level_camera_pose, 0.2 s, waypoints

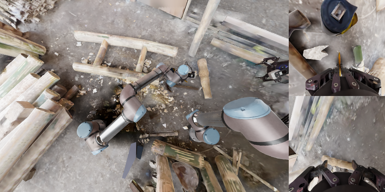R 786 644 346, -16 94 32, 7 33 -94, 88. L 393 949 421, 36 92 13, 56 -33 76, 7. Camera 969, -2 97 25, 100 2 0
R696661337484594532507533406088 L598737355536592513556467576007

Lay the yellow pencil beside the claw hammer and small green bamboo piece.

L598739355536592513556467576000
